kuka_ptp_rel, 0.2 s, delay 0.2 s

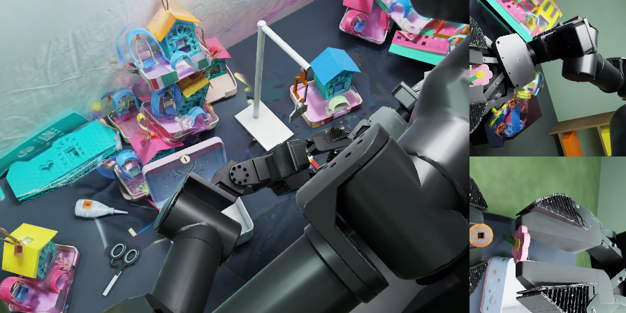R joints 34 -40 26 -131 6 8 39, 143 25 174, 11 89 -44, 99 -12 0, 23. L joints -26 65 -71 -116 17 -28 -45, 150 11 259, -34 -90 -27, -87 41 -28, 22. Camera -22 469 1084, 33 -33 -89, -70 -71 0

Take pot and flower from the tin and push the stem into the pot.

R: GRIP(12.2)
L: PTP_REL {A1 -0.18, A2 -2.07, A3 -0.30, A4 3.49, A5 0.05, A6 -3.20, A7 -1.45}
L: GRIP(17.1)
